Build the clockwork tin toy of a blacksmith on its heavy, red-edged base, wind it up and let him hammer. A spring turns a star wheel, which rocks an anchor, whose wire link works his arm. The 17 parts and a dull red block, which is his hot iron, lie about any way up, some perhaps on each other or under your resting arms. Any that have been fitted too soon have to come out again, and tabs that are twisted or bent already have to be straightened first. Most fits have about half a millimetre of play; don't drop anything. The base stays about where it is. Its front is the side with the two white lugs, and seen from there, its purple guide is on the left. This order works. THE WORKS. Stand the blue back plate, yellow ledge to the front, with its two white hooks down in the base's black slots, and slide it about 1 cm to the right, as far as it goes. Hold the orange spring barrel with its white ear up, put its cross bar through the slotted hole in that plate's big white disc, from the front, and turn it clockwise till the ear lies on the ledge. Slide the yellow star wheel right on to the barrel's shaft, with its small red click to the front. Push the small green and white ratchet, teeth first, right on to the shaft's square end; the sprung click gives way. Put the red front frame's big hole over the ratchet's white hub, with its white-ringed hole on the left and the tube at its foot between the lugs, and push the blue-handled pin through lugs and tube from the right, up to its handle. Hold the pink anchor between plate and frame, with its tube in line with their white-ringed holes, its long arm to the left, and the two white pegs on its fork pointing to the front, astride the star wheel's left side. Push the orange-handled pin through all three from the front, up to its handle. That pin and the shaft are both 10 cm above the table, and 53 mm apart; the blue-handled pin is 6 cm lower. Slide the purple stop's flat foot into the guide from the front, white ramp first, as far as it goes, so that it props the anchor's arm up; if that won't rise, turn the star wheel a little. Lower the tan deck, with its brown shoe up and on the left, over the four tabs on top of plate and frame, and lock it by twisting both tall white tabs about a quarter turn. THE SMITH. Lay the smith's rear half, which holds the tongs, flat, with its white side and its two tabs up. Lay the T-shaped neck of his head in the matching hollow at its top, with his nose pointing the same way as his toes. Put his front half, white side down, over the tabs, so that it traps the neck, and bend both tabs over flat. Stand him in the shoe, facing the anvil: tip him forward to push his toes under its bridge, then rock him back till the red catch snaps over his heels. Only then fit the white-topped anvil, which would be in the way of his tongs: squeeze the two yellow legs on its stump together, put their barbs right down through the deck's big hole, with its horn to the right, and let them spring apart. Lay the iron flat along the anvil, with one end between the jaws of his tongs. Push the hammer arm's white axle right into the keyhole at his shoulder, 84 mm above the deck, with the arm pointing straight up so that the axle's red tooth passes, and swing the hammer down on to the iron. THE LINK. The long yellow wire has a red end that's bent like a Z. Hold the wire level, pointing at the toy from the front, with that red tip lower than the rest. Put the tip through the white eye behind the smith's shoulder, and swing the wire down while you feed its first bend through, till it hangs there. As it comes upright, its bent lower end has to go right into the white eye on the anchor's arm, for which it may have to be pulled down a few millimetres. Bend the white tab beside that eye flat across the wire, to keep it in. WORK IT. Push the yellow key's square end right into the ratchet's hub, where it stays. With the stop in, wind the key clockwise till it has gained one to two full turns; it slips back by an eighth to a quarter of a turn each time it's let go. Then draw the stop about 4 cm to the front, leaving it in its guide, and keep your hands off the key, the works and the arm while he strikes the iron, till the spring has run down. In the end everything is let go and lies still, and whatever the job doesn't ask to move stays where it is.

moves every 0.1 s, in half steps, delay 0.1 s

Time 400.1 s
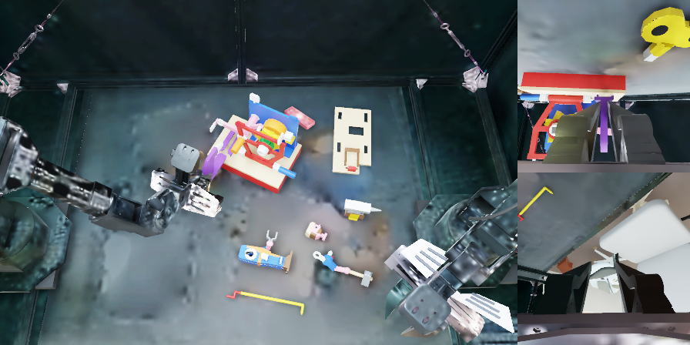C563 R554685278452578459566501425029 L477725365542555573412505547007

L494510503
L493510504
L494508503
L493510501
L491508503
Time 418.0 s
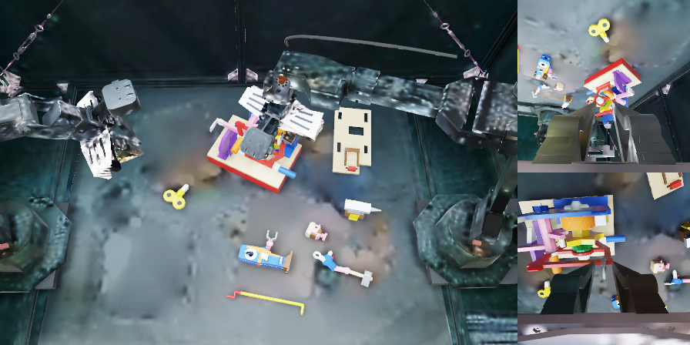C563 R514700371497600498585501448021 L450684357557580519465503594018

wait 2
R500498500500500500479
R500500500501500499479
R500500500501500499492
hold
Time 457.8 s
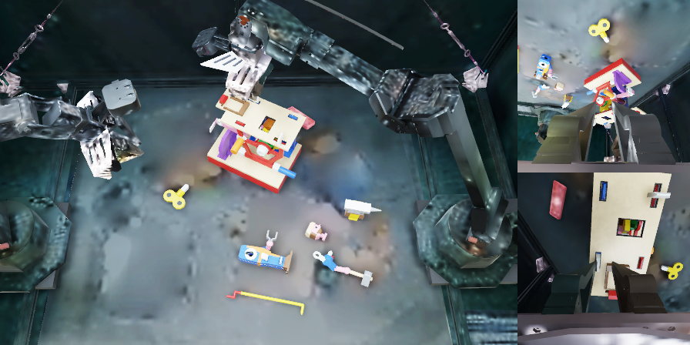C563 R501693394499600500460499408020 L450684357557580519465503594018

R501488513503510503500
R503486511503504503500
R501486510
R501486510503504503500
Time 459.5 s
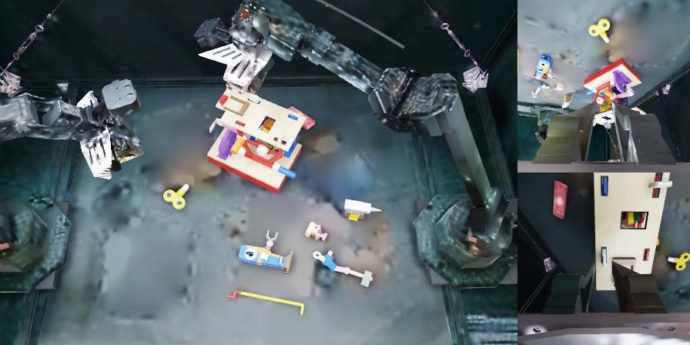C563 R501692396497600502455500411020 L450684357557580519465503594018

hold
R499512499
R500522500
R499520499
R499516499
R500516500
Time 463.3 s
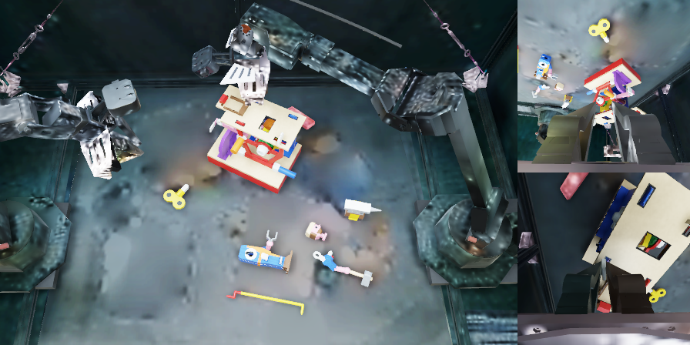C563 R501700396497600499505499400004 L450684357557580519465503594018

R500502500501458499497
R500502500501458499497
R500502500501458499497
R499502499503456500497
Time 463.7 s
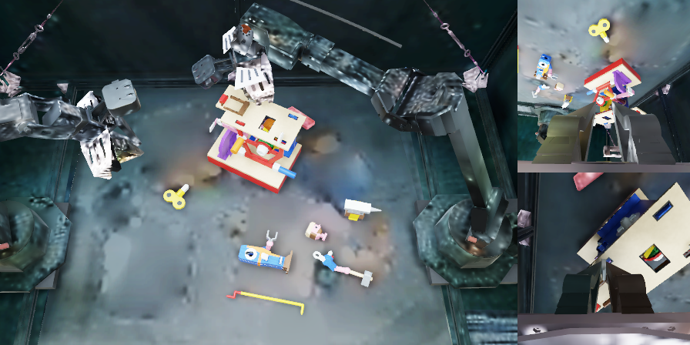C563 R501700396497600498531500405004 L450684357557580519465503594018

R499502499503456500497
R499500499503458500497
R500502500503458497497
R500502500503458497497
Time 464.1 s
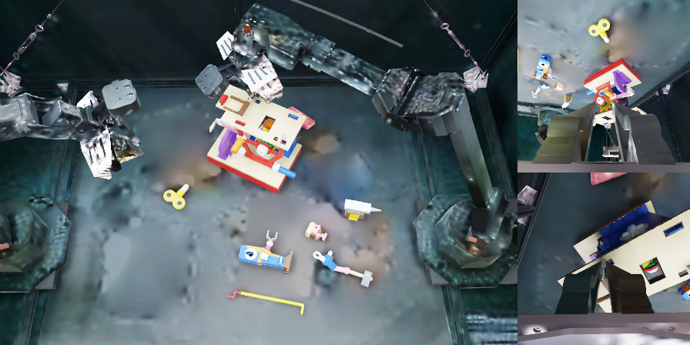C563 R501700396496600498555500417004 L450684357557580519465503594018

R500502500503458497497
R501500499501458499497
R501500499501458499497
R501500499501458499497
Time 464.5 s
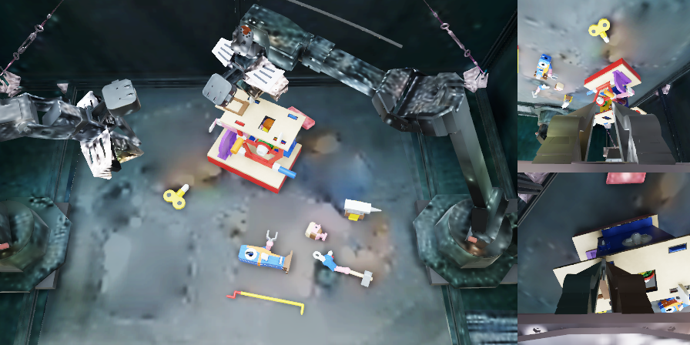C563 R501700396497600498576501434004 L450684357557580519465503594018

R500500500501456499497
R501500499501458499497
R501500499501474499497
R501502499501488499497
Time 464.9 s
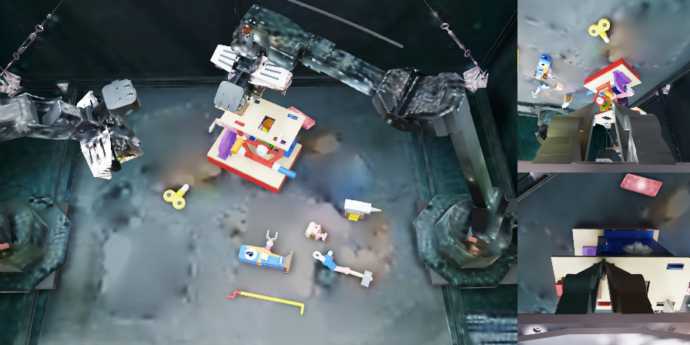C563 R501700396498600497590501456004 L450684357557580519465503594018

hold
hold
hold
hold
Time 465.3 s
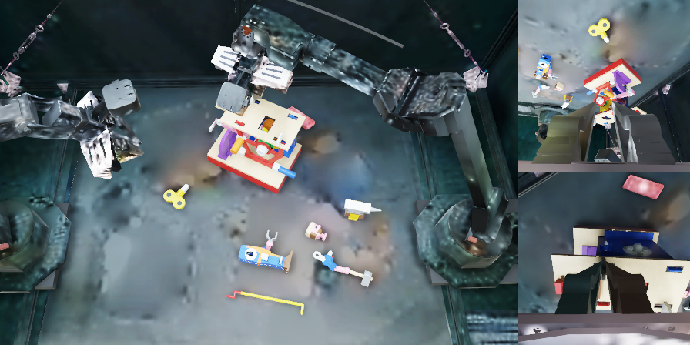C563 R501700396497600497591501458004 L450684357557580519465503594018

hold
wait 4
R500500500500500500514
R500502500499500499511
R499500499500500500508
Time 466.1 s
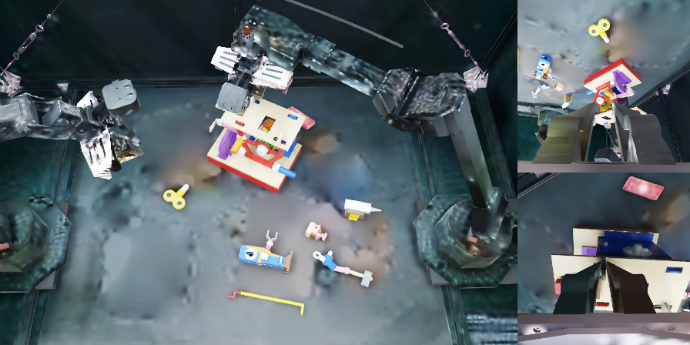C563 R501700396498600498591501459010 L450684357557580519465503594018

hold
hold
hold
hold
R499470496500500500508 L500500500500500500526
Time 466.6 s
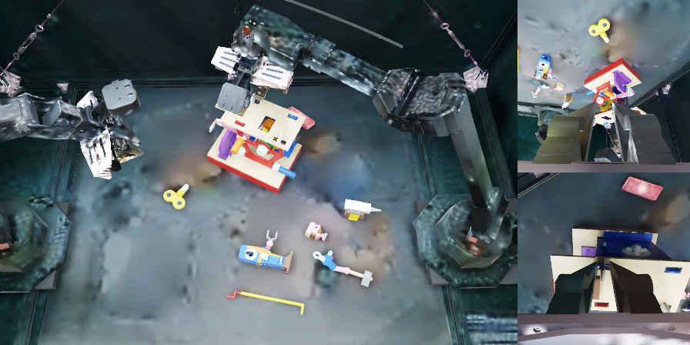C563 R502700396498600498591501459015 L450684357557580519465503594018

R499440493500500500508 L500500500500500500526
R493454465504500493500 L500500500500500500515
R488486436506498486500
R481506418507496484500
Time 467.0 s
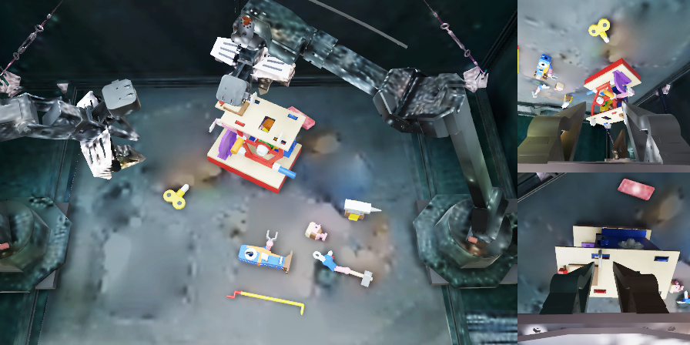C563 R502693393500600499591499458022 L450684357557580519465503594043

R482510411509496483500
R492510415511498483500
R498508418513498485500
R503504418514498486500
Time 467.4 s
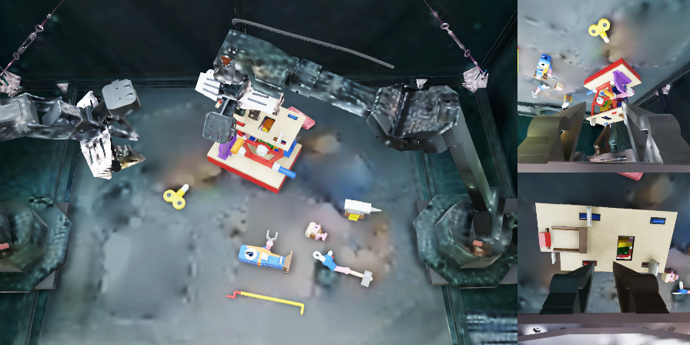C563 R499695379510599505591493460022 L450684357557580519465503594043

R505502417516496485500
R508502417517496486500
R509504418518496487500
R512504418520496489500
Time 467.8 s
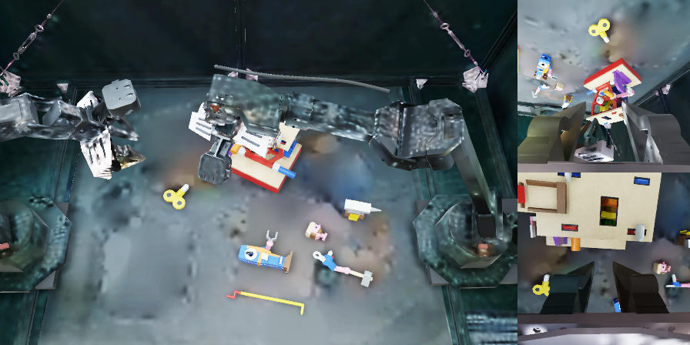C563 R499696366517598513591489460022 L450684357557580519465503594043

R512506421520496489500
R512514424521496490500 L527514507504502496500
R512524427523494492500 L552528513510504493500
R510530428524494493500 L568542515513506493500
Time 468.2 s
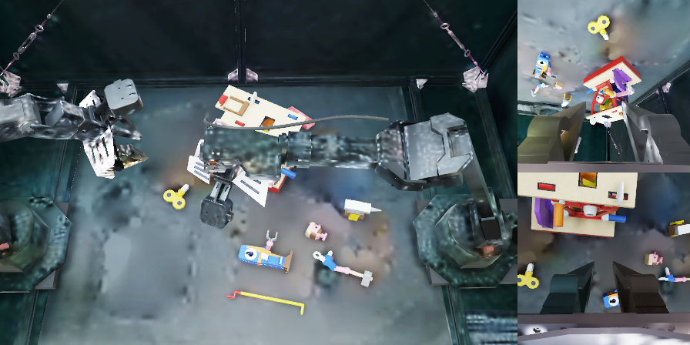C563 R500698350523594526591488461022 L453685358559579520465502594043

R509540432524492496500 L569550508514510494500
R508548439523492497500 L569550502514512492500
R509556443523492497500 L568552498513514490500
R510562448520490497500 L565552486511518489500
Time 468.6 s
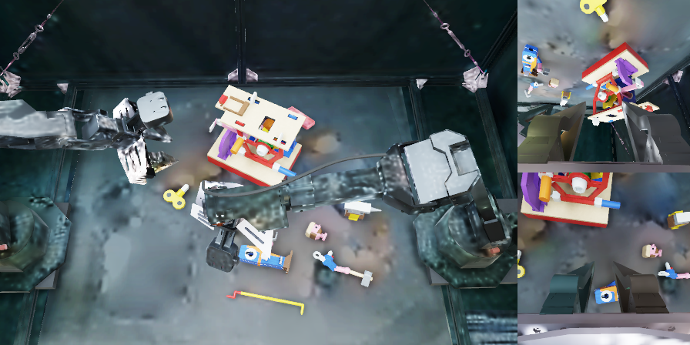C563 R501705338523589540593492464022 L466693360563574523470496595043

R512570449520488497500 L562554478509518489500
R513574448520488497500 L560554472509520489500
R516572451520488497500 L555554465507522490500
R517572452521486499500 L548556458504524490500
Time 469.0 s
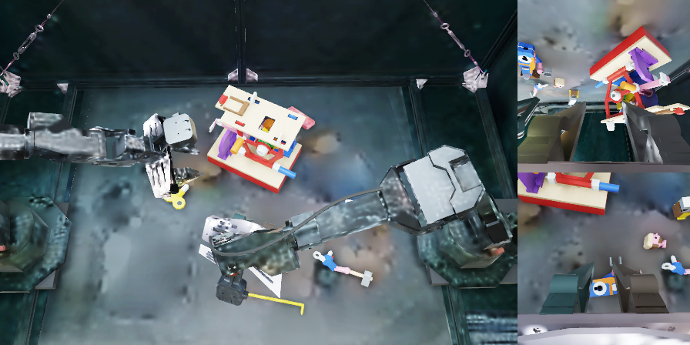C563 R503714328519584550595497469022 L477702357570568520480492598043

R519570453521486499500 L546556452501524490500
R514548472514490497500 L537554447499526490500
R509528489509494497500 L533554439497528491500
R506516503 L527554437497530491500
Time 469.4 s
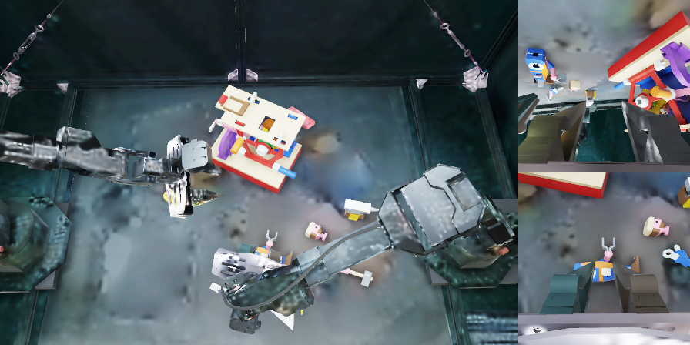C563 R505722320515580558597500475022 L485711349576564511492493599043

R503514509 L520554432496530493500
R504512507 L513550431493526493500
R504512507 L508544434492524491500
R503510506 L503530452494518494500
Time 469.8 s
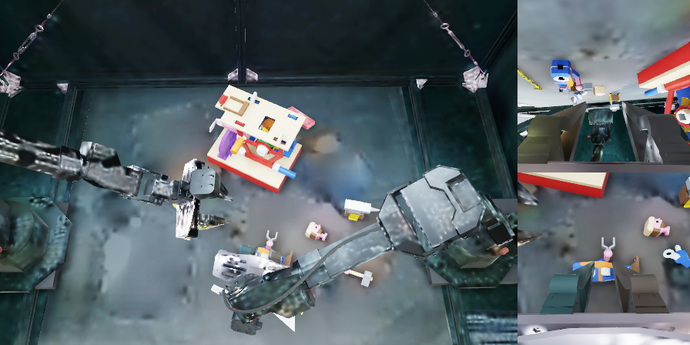C563 R506723321514579559597500476022 L490721338580560496508496600043

R501506504 L499524459496516496500
R500502503 L496522465494512497500
R500502503 L493520465493512499500
L492516469494510497500
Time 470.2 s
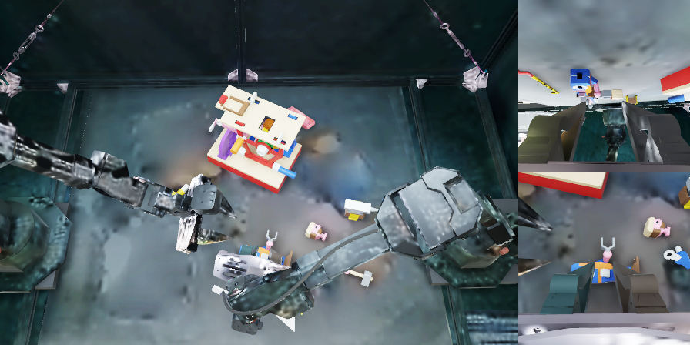C563 R506724321515578560597500476022 L491726332581558487517499599043

L492512474496508499500
L492508477496508499500
L493508479496508499500
L493508479496506499500
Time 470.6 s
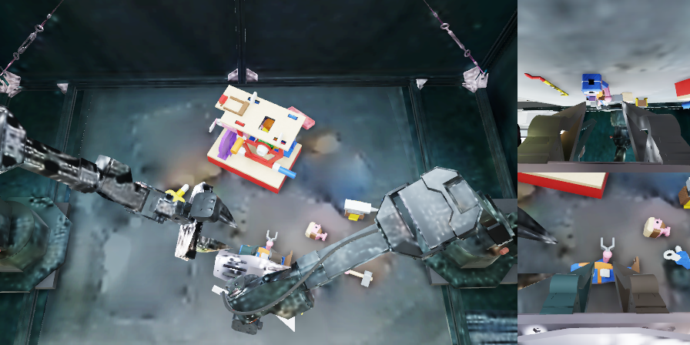C563 R506724321515578560597500476022 L491728328580557482522501598043

L493508482497506500500
L492506483
L493502487
L493498493
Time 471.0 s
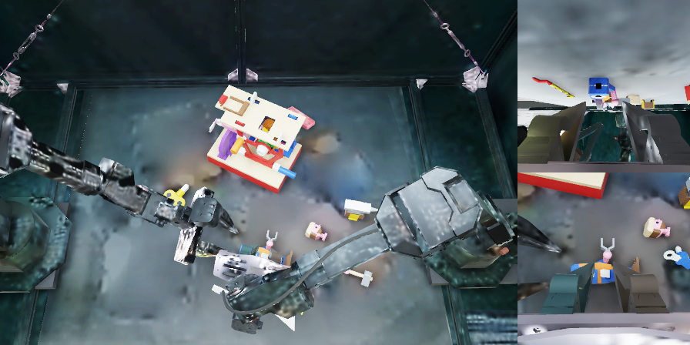C563 R506724321515578560597500476022 L491730326580556479524502597043

L493498496
L493498496
L493498496
L496496496
L499494499
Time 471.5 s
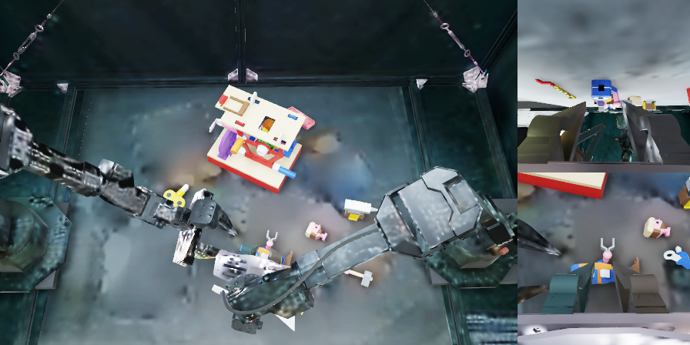C563 R506724321515578560597500476022 L490730325579557478525503597043

L500494500
L500494500
L500496500
hold
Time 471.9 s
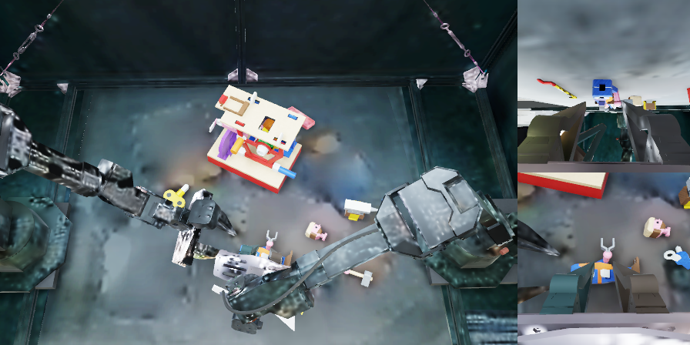C563 R506724321515578560597500476022 L490730325580556478525503597043

hold
hold
R501504501 L516508496
R500506500 L527514493
R500510500 L531520492
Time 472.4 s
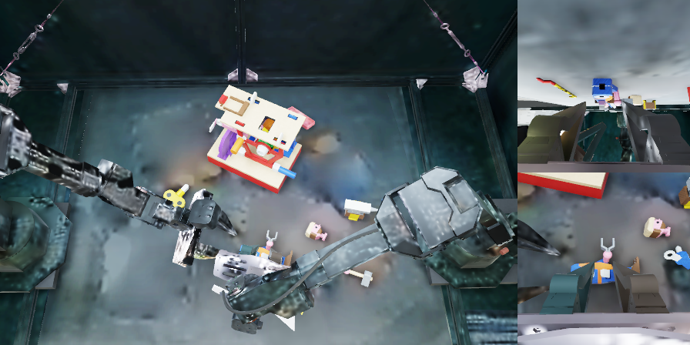C563 R506725321515578560597500476022 L491730325580556478525502597043

R500508500 L523516495
R500510500 L521514496
R501510499 L523514497
R501512499 L523514497
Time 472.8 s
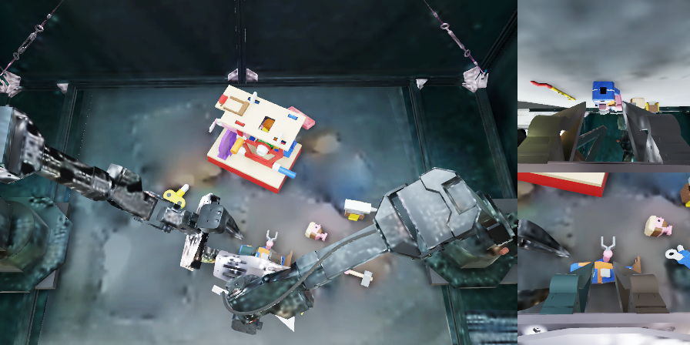C563 R506726321515578560597500476022 L494732324580556478525502597043

R500510500 L518512496
R501510501 L520510497
R501510499 L520512497
R501512499 L520512497
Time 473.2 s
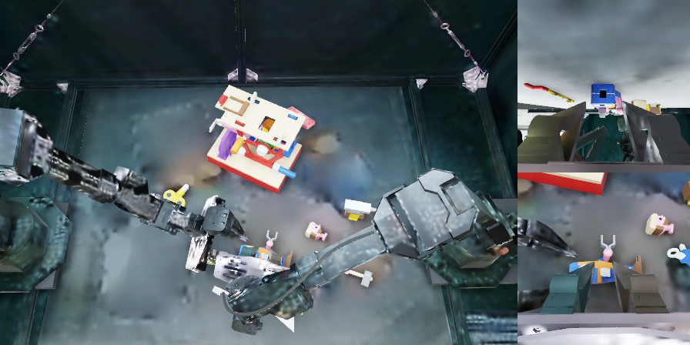C563 R506727321515578560597500476022 L496734323580556478525503597043

R501510499 L516510499
R500506500 L510508499
L508504500
L507504499
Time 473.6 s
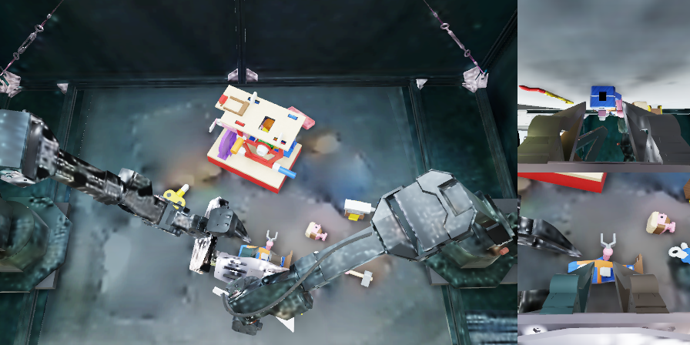C563 R506728321515578560597500476022 L498735323580556478525503597043

L507502501
L506504500
L504502501
hold
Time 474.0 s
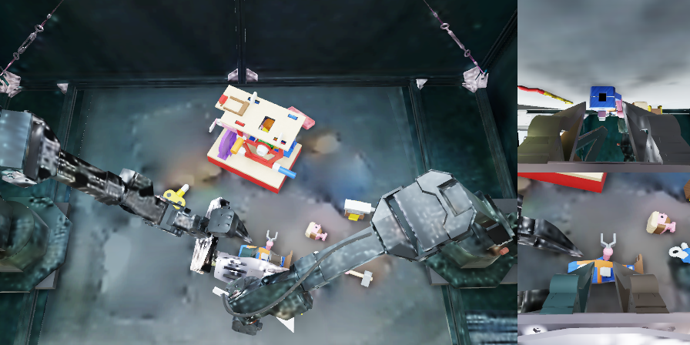C563 R506729321515578560597500476022 L498735323580556478525503597043

hold
hold
hold
R501508499 L501500501499500499460
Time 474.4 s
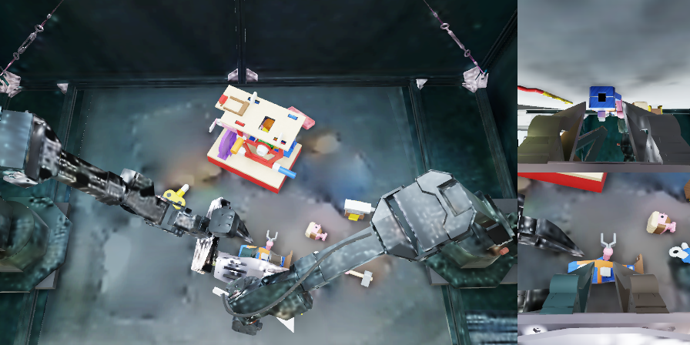C563 R506729321515578560597500476022 L498735323580556478525502597043

R501514499 L499500501499500499460
R500514500 L499500501499500499470
R500514500 L499502501500500500470
R501514499 L497502503500498500470
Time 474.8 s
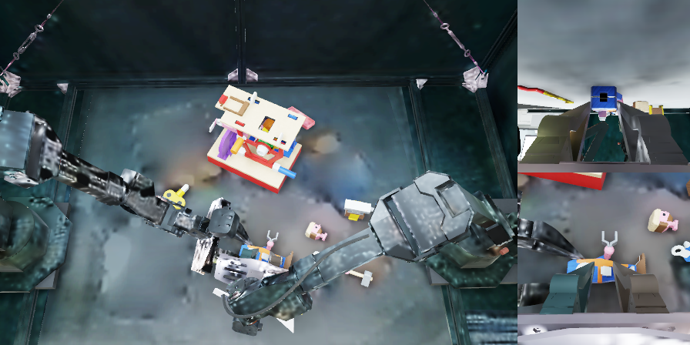C563 R506731321515578560597500476022 L499735322580555477525503597030

R501512499 L497502503
R500512500
R500510500
R501506499
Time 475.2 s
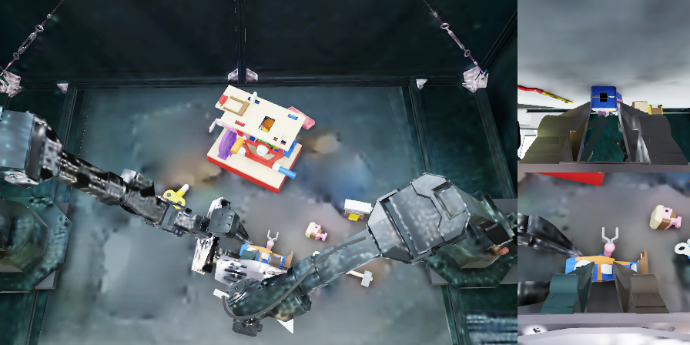C563 R506733321515578560597499476022 L499735322580555478525503597030

hold
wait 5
R503500497 L500502500
R507500499 L500504500
R509498497
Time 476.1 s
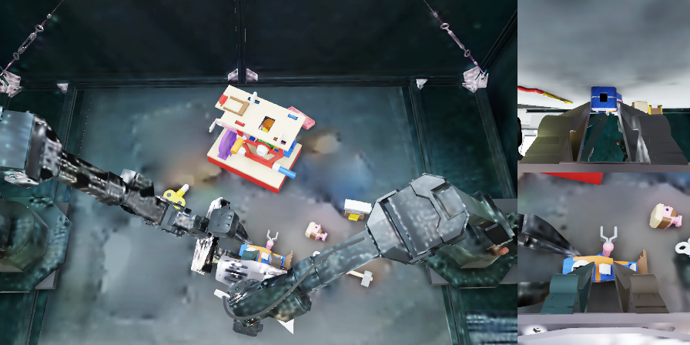C563 R507734321516578560597499476022 L498735323580555478525502597030

R509494494
R507490493
R507488493
R507488493
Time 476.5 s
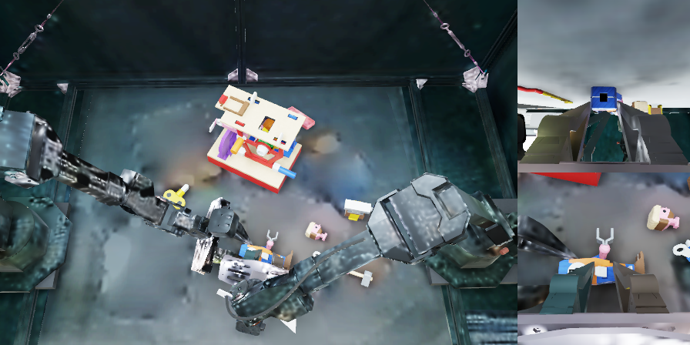C563 R508734322516578561597499475022 L498735323581555478525502597030

R506486492
R504486490 L500504500
R501488490
R501488490
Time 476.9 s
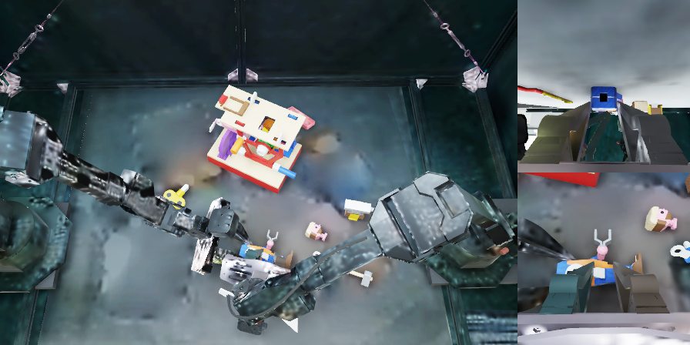C563 R509734322516578561597499475022 L499735323581555478525503597030

R501488490
R500490492
R500492492
R501496496
hold
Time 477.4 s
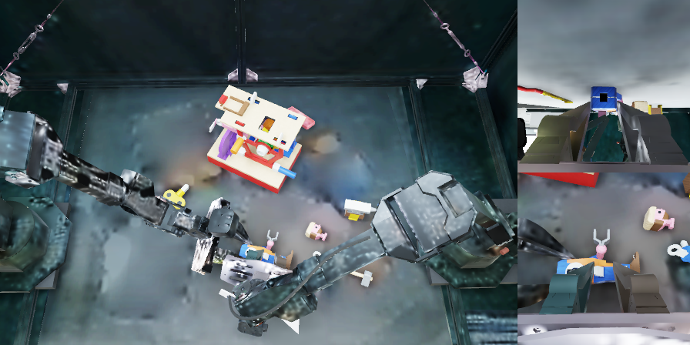C563 R509733321516578560597499475022 L499735323581555478525503597030

hold
hold
hold
R497500500500500500478
R496500501500500500478
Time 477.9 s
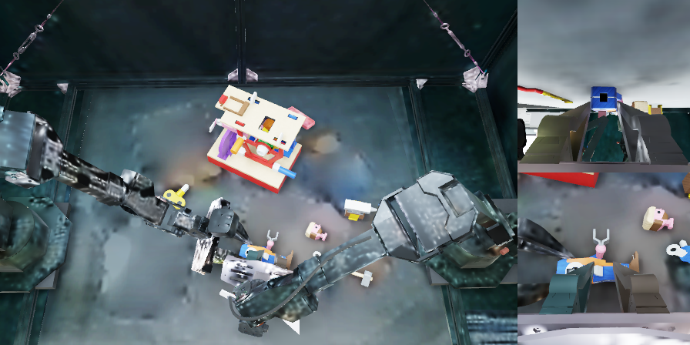C563 R509732321515578560597500476017 L499735323581555478525503597030

R496504501499502499490
R493504501
R493504501
R493504501
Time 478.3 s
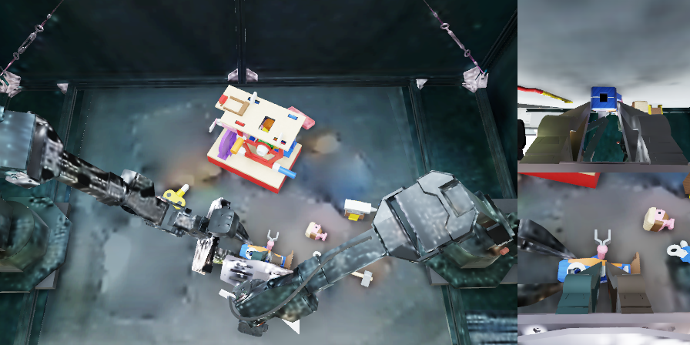C563 R509732321515578560597500476003 L499735322581555478525503597030

R493506501
R493506501
R493504501
R493504501
R493504501
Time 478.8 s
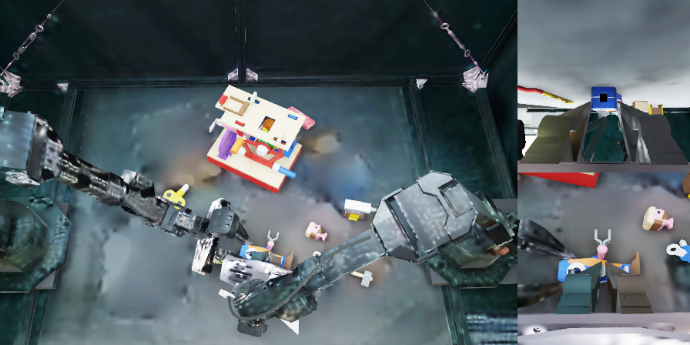C563 R509732321516578560597499475003 L499735322581555478525502597030

R494504503
R496504501
R496504501
R496504501
R496504501
R496504501
R496504501
R496504501
R496504501
R496504501
R496504501
R497502500500500500515
R500500500500500500515
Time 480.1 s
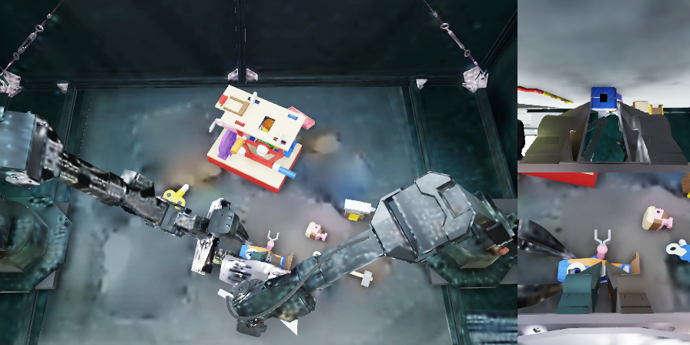C563 R508732321517578560597499474005 L499735322581555478525502597030

R501500501500500500510
R506498503
R507498501
R507498501
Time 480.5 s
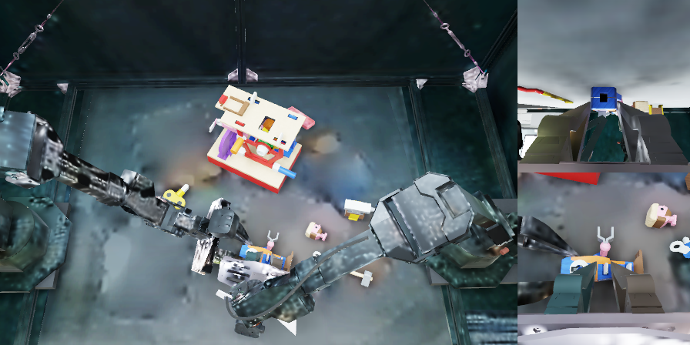C563 R507733320516579559597500475017 L499735322581555478525502597030

R507498501
R507498504
R507498501
R506500503
R504500501
R504500504
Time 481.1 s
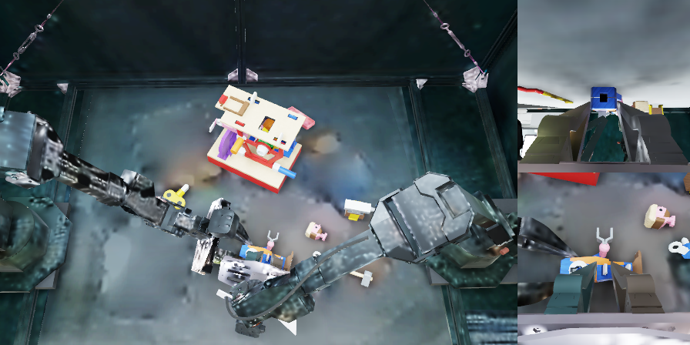C563 R508733321516579560597499475017 L499735322581555478525502597030

hold
hold
hold
hold
R499486499 L500500500
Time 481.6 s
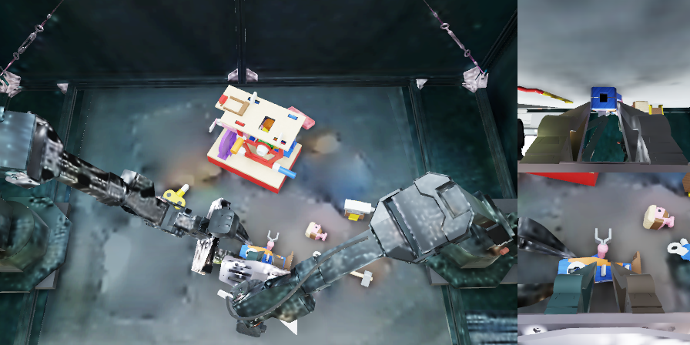C563 R508733321517578560597499475017 L499735322581555478525502597030

R499476499 L500498500
R494460494 L501496499
R493452490 L501496499
R492456489 L500494500
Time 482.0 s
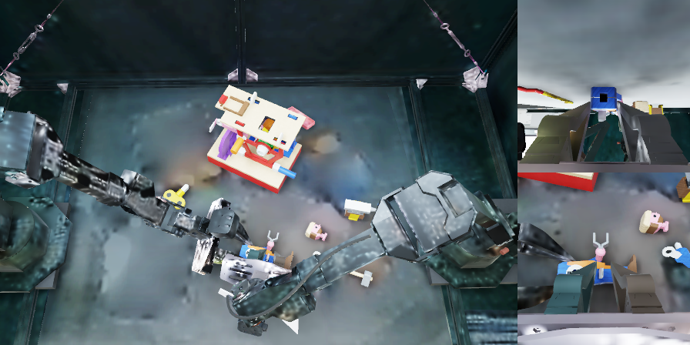C563 R509730321518577561597497474017 L499735322580555478525502597030

R490460487 L500494500
R490464487 L500492500
R490466487 L500492500
R489468486 L501490499
